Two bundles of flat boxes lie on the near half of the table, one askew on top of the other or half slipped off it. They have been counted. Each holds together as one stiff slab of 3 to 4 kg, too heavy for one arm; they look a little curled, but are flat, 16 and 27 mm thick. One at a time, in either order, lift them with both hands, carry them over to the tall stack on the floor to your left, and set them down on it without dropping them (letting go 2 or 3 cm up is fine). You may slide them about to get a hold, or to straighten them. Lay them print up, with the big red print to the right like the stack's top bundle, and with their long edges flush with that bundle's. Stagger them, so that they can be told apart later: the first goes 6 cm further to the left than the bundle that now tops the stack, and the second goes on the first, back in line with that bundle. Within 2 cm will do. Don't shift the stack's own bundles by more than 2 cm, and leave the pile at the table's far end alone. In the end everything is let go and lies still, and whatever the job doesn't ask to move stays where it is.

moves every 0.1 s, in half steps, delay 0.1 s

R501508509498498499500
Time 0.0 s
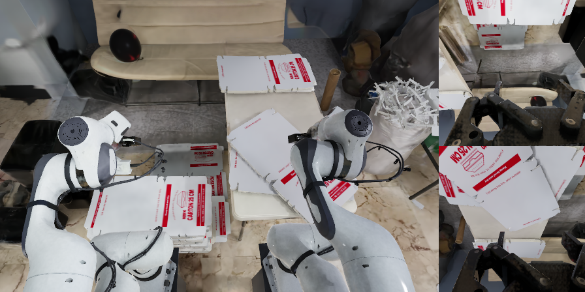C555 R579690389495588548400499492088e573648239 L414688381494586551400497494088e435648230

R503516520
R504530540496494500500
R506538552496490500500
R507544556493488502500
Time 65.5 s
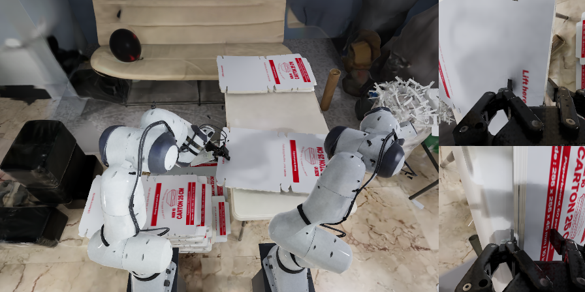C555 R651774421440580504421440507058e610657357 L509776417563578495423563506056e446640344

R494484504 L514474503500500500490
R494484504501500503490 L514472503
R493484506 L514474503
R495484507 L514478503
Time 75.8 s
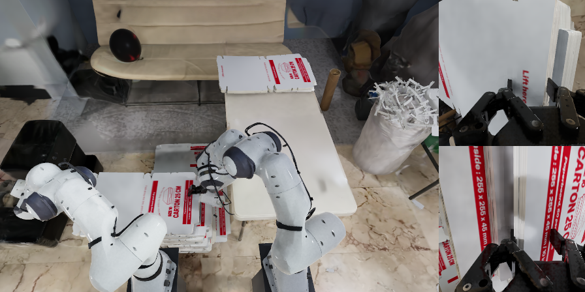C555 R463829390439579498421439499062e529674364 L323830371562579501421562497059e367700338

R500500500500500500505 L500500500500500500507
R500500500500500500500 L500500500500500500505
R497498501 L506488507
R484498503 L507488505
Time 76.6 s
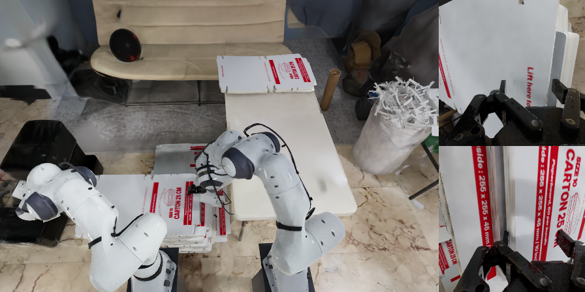C555 R464831391441581498419441499077e528675363 L322832371560580501420560497076e367700338

R497484501500500500511 L494498500501500498512
R503490497501500498506 L494498500500502500506
R503496497500500500505 L496498500500502500505
R503498497
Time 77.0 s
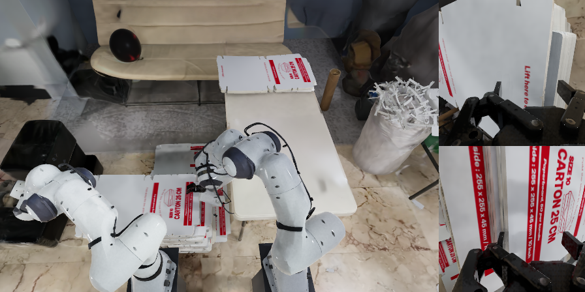C555 R464828391441581498419441499089e528673363 L321831371561580501420561497089e366701337

hold
hold
hold
hold
R503492497 L502502501500500504500
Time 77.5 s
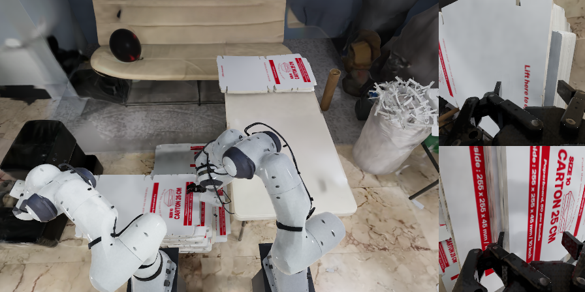C555 R464828391441581498419441499089e528673363 L321831371561579501421561498089e367701338

R504488500 L502502501501500509500
R506474500 L505502504501500515500
R506464500 L506502507499500519500
R508450496 L507504505499498521500
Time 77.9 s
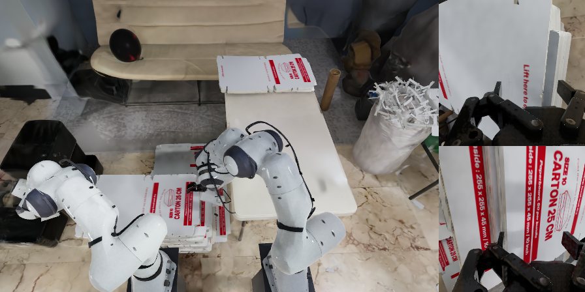C555 R465825391441581499419441499089e530670362 L320832371554584501416554498089e369696340

R510444497 L507504503500498522500
R511438498 L506504502500500522500
R511434498 L506502502501500520500
R511432498 L505504504501500520500
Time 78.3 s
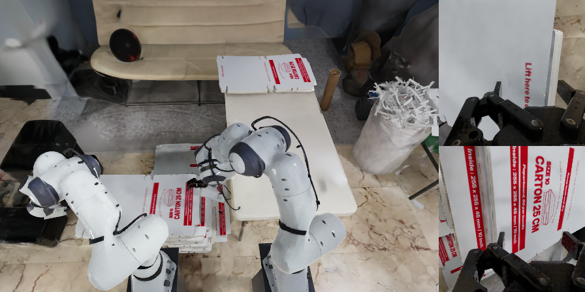C555 R466812391441580499420441499088e534660358 L321833372541591501409541497089e374688345

R510438495 L503504503501500520500
R508464496 L504502501500500513500
R507472498 L505500504500500511500
R506472500 L499500502500498513500
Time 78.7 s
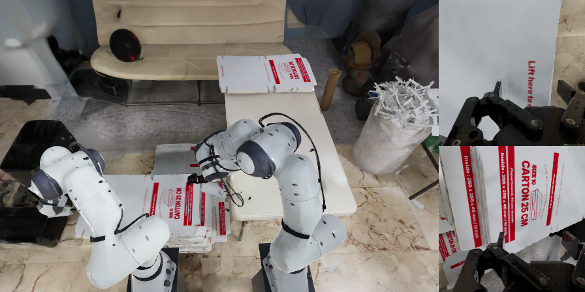C555 R468801391441581499419441499088e538650353 L322834373530595501405530498089e378683348

R504464500 L502500501500498513500
R503476497 L506500502500500506500
R503488497 L502500501502500507500
R504488501 L498500499501500509500
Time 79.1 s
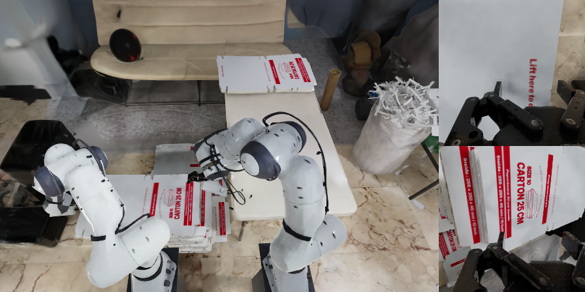C555 R469796391441581499419441499088e540646350 L322834374524597500403524497089e380681350

R502482501 L504502501500500511500
R501482496 L504500506501500509500
R501488496 L503500503502498507500
R503488499 L500500500501498509500
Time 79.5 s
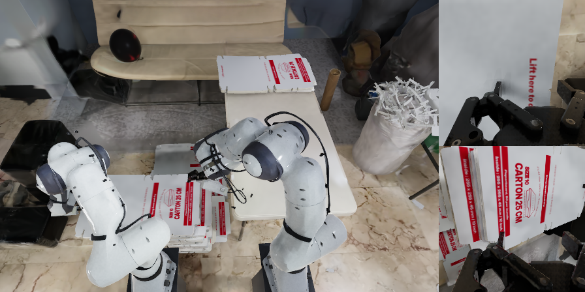C555 R469793391441581499419441499088e541644349 L322835374517599500402517497089e382680351

R502486501 L501500503500500511500
R503490499 L506500502500500506500
L506498502
L499496497
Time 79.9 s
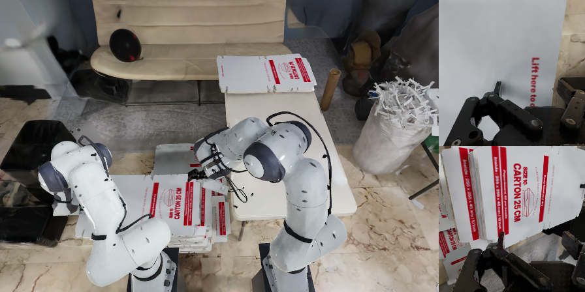C555 R470790391441581499419441499088e542643347 L322835374512599500401512497089e384680352

hold
hold
hold
hold
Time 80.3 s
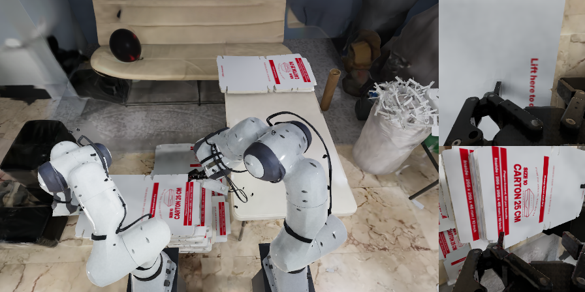C555 R470791391441581498419441499088e542642347 L322835374512599500401512497089e384679352

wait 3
L504504500
L509510499
L511510500
L507510503
